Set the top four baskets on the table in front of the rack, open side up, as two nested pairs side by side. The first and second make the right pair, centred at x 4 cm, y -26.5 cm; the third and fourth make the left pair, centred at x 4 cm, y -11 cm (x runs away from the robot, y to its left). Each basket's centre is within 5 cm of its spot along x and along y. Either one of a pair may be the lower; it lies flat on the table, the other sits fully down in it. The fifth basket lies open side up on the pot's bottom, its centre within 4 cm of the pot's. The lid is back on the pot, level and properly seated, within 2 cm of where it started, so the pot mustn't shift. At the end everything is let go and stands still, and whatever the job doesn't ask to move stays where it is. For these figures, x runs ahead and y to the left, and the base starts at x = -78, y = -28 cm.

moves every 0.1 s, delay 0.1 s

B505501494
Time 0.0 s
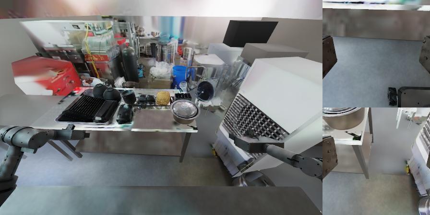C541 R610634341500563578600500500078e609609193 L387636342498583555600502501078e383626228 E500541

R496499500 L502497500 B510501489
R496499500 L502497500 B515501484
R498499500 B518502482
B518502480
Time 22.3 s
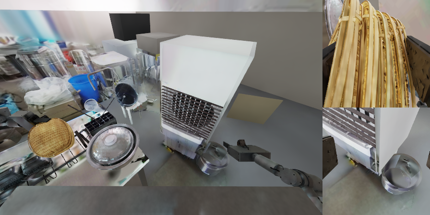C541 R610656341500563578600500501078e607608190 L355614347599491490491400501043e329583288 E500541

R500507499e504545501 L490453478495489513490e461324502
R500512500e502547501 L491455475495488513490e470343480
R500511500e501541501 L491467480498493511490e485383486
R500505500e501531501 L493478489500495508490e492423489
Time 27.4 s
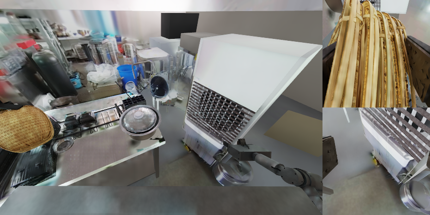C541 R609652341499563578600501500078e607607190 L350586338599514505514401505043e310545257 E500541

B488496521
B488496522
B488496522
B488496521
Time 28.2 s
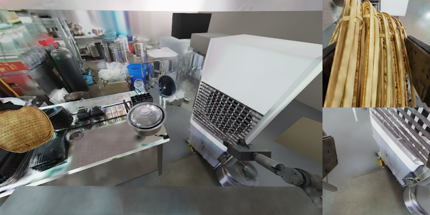C541 R609652341499563578600501500078e607607190 L350586338599514505514401505043e310545257 E500541

B489496521
B489495521
B488495521
B488495521
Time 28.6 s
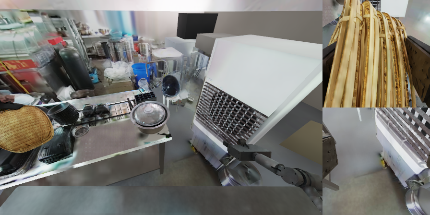C541 R609652341499563578600501500078e607607190 L350586338599514505514401505043e310545257 E500541

B488495521
B489494521
B489494521
B489494521
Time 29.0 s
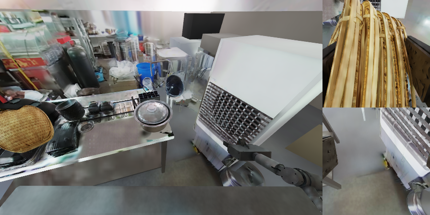C541 R609652341499563578600501500078e607607190 L350586338599514505514401505043e310545257 E500541

B489494521
B489494521
B489494521
B489495521
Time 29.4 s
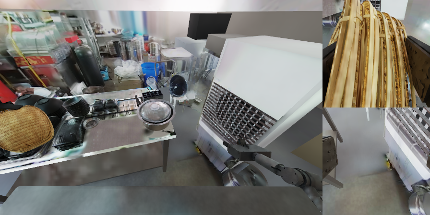C541 R609652341499563578600501500078e607607190 L350586338599514505514401505043e310545257 E500541

B489495521
B492496515
B495497510
B497498505
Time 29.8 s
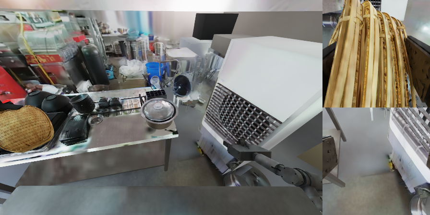C541 R609652341499563578600501500078e607607190 L350586338599514505514401505043e310545257 E500541

hold
hold
hold
hold
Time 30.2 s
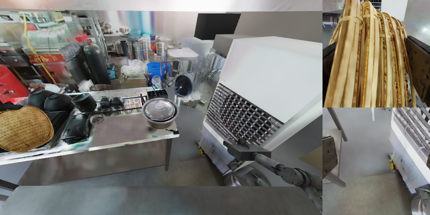C541 R609652341499563578600501500078e607607190 L350586338599514505514401505043e310545256 E500541

hold
L510503503506500503490
L520505505512501507490
L533507508518502511490e499505481
L543509511523502514490e500513476
L548511512526502515490
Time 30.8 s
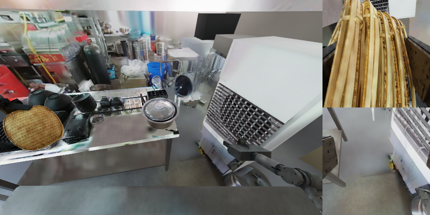C541 R609652341499563578600501500078e607607190 L363588342596527508529407479043e310545251 E500541

L548512512526502515490
L549511512527502515490e502513482
L550511513527502516490e502519485
L550511513527503515490
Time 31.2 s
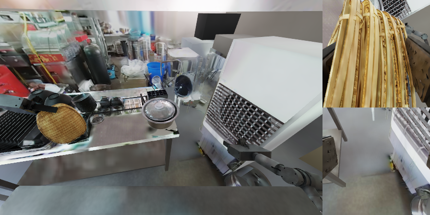C541 R609652341499563578600501500078e607607190 L382592347589542518545427448043e310547244 E500541

L550512513527504515490
L548516513525504514490
L548519512524505514490
L547522513523507513490e502517519
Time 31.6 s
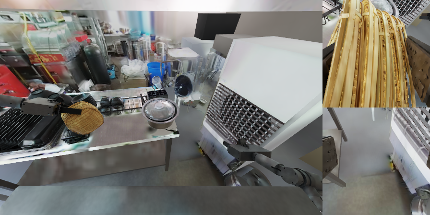C541 R609652341499563578600501500078e607607190 L403598353580551532553464423043e310551245 E500541

L547524512522508512490e502520525
L547523513522508512490
L547522512522508512490
L547522513523508512490
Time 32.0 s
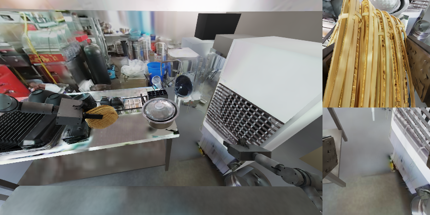C541 R609652341499563578600501500078e607607190 L422609358574554541548500412043e311556255 E500541

L546522512522508512490e511532535
L529511507514506508490e510538515
L530515507516506508490
L538524510522507512490
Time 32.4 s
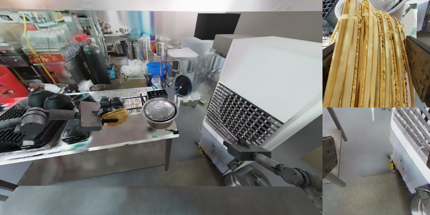C541 R609652341499563578600501500078e607607190 L439617363569552550535535413043e317569266 E500541

L531533508526508514490
L520538505527508515490
L508538501524506514490
L503534500522506513490
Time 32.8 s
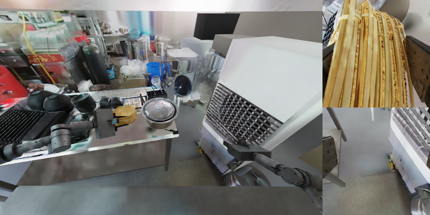C541 R609652341499563578600501500078e607607190 L448633365565547560515570430042e328592261 E500541

L501525499516504509490
L501517498510502506490
L500508499505501503490
L500503500
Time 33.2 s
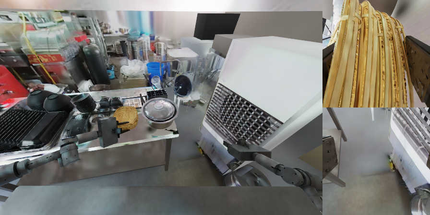C541 R609652341499563578600501500078e607607190 L448641364563543565505581442042e334601253 E500541

hold
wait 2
L503510500
L505521501
L504522501
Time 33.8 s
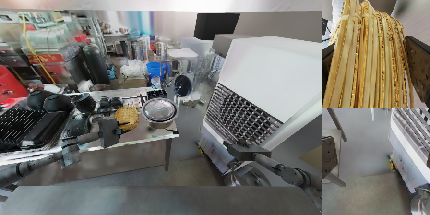C541 R609652341499563578600501500078e607607190 L449644365563542565504582443042e335602252 E500541

L504519500
L502514500
L501511500
L500506500
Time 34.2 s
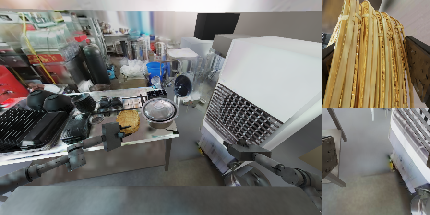C541 R609652341499563578600501500078e607607190 L450652365563542565504582443042e339606250 E500541

L500502500
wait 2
R492495508 L500499501
R484488517 L500497502
R475480527 L499495503500500500520
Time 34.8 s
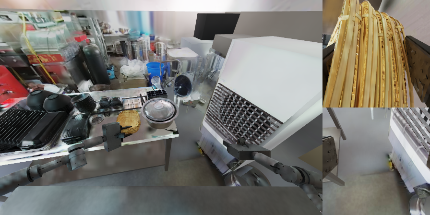C541 R607650344500563577600500501078e604611195 L451652365563542565505582442042e339606250 E500541

R470477532 L499495503500500500520
R467475535 L492493493500501500513
R466474536 L484492482
R466474536 L478493475
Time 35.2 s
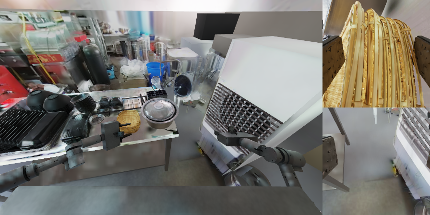C541 R594641358500563577600499501078e594621212 L448648362564542565504582443062e336602248 E500541

R466474536 L476491472
R465475535e492516555 L474489473497498500500
R465475534501498500500e499513556 L474487475495496499500
R464477532500495499500 L481481493488489495500
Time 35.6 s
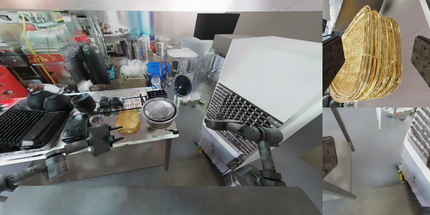C541 R579631372499563578600500501078e586628235 L438642351563543565506581441062e330595239 E500541

R459478530499494500500 L488477509480483491500
R457481526499491499500 L493474518478482490506
R455483524499488499500e504500549 L495472521479482490506
R453485521499486499500e507498547 L497471522479482490505
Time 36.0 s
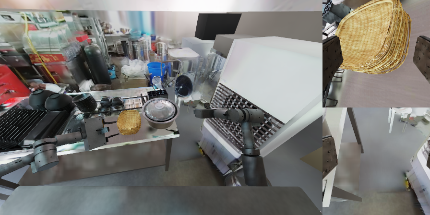C541 R561623383489565575599500515078e584629255 L433632357551557565535555424068e329594245 E500541

R453487519499484499500 L498470522478482490500e506510554
R452489515498482499500 L498469523479482490500e508507560
R453491513497482499500 L497468523479482490500
R454491513497482499495 L498471520481484491506
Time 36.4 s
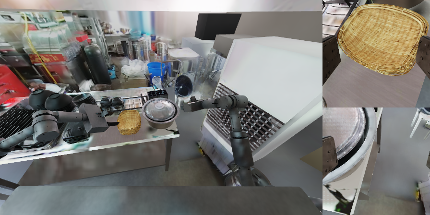C541 R543620389474567569593499536078e584627271 L432622365545568558560525424071e332598264 E500541

R454491512498482499495 L499473519484486491506
R454491512498482499500 L499481513488490494500
R454492512498482498500 L500487509492494496500
R455492512498483498500 L500494504496497498500
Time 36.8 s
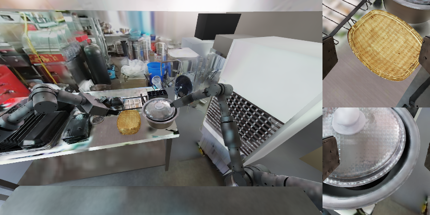C541 R521617395456571555578499563074e581620288 L430612372542576549575501434076e336597282 E500541

R455492511498483499500 L500498502
R465492509498487500500
R475494507499490500500
R488497504500495499500
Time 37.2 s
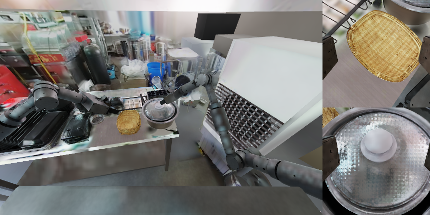C541 R507615398448573544565501576074e577614298 L430612373542576549575500434076e337597284 E500541

R497499501
hold
hold
hold
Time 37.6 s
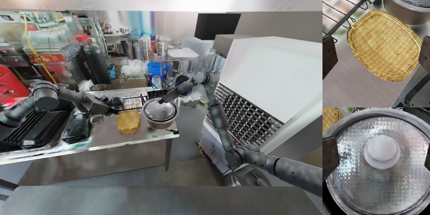C541 R505614399447573543563500578074e577612300 L430612373542576549575500434076e337597284 E500541

R497509504500500500492 L498505501496496500500
R494519508500500500492 L497510502492492499500
R492523509500500500492 L496514504488488499487
R491525510500500500494 L495518505485485499487
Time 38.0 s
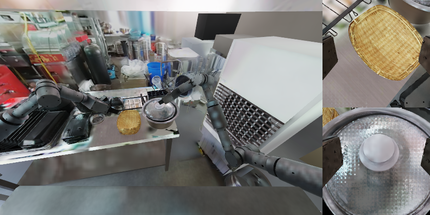C541 R504618402447573543563500577066e577612300 L429614374539580546581494442072e339597287 E500541

R491522509 L496518506484484498486
R492517507 L496518506484484498490
R493513506 L495518506484485498487
R493510506 L495518505484485498490
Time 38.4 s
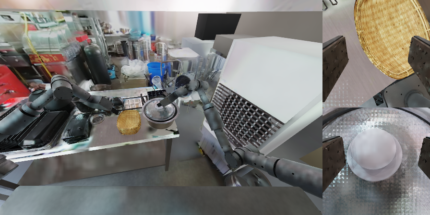C541 R501627405448573543564500577063e576613300 L426623376531589533592480467052e345597295 E500541

R493509505 L495518505484484499487
R493509505 L496518506484484499490
R496505503 L497521506485485498489e519506513
L499524505485486498491e519508510
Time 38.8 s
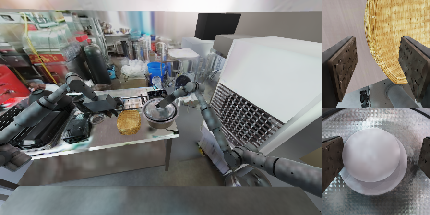C541 R499631407448574543564501577063e575612300 L424631378526595517596474495035e351598301 E500541

L503523504491492499495
L505520503497497499500
L505519502
L504518501
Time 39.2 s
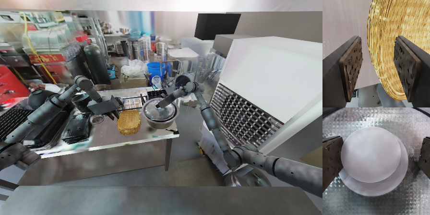C541 R499631408448574543564500577063e575612300 L425641380527596509596472510028e357601303 E500541

L503511501
L501504500
hold
hold
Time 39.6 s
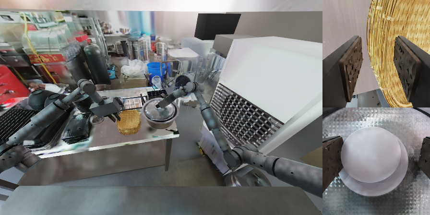C541 R499631408448574543564500577063e575612300 L425644379527596509596472510028e357602302 E500541

hold
R496500498
R492500496
R494500498
R498500500
hold
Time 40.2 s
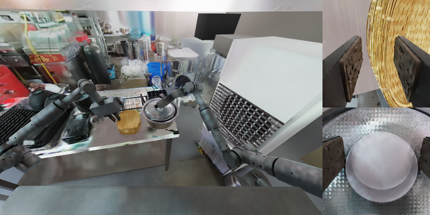C541 R496631407447574543563500577063e574612300 L425644379527596509596472510028e357602302 E500541

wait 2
R500500500500500500494 L500500500500500500494
R500501500500500500494 L500500500500500500494
R500501500499500500488 L500500500500500500488
R500500500500500500488 L500500500500500500488
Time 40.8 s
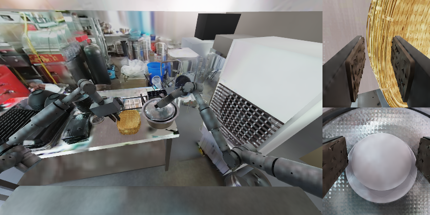C541 R496631407447573543563500577055e574612300 L425644379527596509596472510020e357602302 E500541

R500500500500500500488 L500500500500500501491
R500501499500500500488 L500501500500500500493
R500501500500500500488 L500500500500500500495
R500501500500500500488
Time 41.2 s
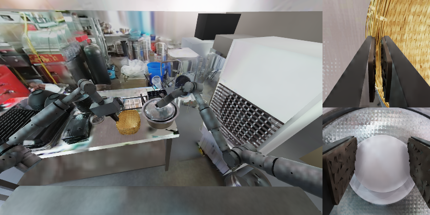C541 R496631407447573543563500577039e574612300 L425644380527596509596473510002e357602302 E500541

R500500500500500500488
R500500500500500500494
R500500500500500500494
R500489500500500500494 L500494500
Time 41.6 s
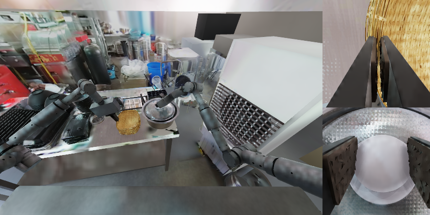C541 R496631407447573543563500577039e574611300 L425644380527596509596473510002e357602302 E500541

R500478500500500500504 L500488500
R503471499 L500486500
R507469497 L500485500
R525478489 L500482501
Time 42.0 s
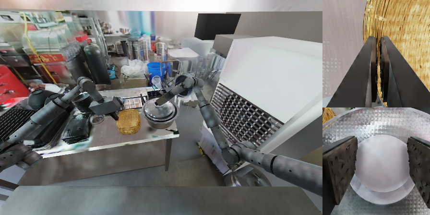C541 R497621405448574542563501578039e574611301 L426639379526596508596473509002e358600304 E500541

R541488481 L500479501
R548495479 L500474500
R548496478 L500471500
R548497478 L502470501
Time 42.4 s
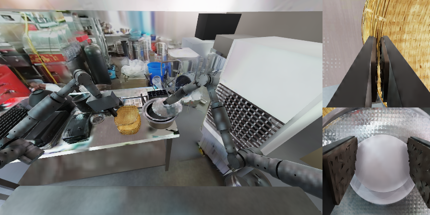C541 R512617397447574542563501578039e580615298 L426631379526596508596473509002e358597308 E500541

R549495478 L503469502
R548496478 L516476508501501502500
R548495478 L528481514502503504500e528490526
R546497479 L536490517503504505500e535491526
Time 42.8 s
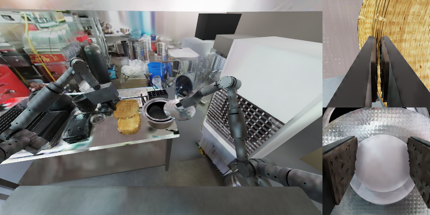C541 R533615388447574542563501578039e590620292 L429619382525596509596475509002e362592315 E500541

R545496480 L541497518503504505500
R535498485 L543500519502504506500
R525498489e518503494 L543499519502504506500
R511499494e511502497 L542499519503504506500
